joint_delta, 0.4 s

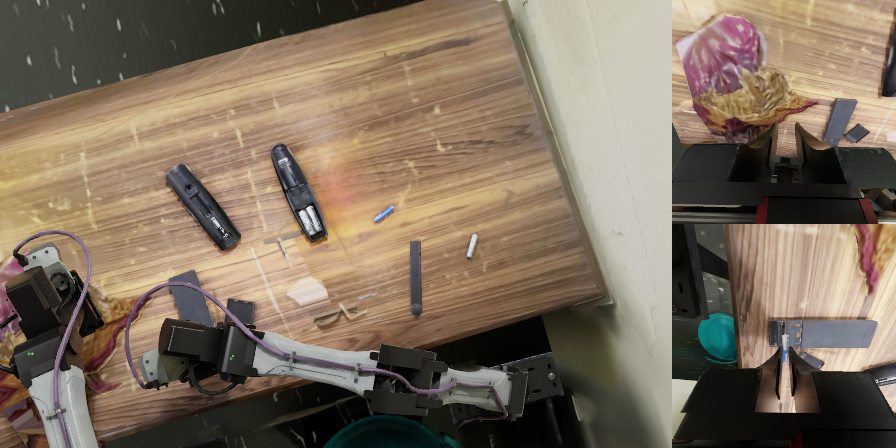R joints 66 134 117 -47 -14 -27, 191 187 56, -6 48 -88, 99 11 0, 9. L joints 10 85 69 -49 0 0, 312 367 130, 41 8 -91, 19 -98 0, 27. Camera 187 -36 1438, 13 -3 -99, -25 -97 0

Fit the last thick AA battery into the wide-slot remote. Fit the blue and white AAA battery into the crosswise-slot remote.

R511533523503498501491 L500500500500500500501
